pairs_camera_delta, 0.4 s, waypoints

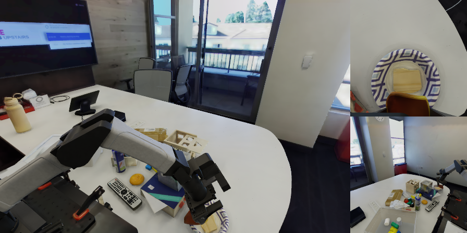R 80 339 596, 46 74 48, 22 43 -87, 65. Camera 654, 0 -90 -44

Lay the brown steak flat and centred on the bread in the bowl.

position x=+37 y=+15 z=+20 rotation rx=+0.5 ry=+0.2 rz=-1.4 grip=-12
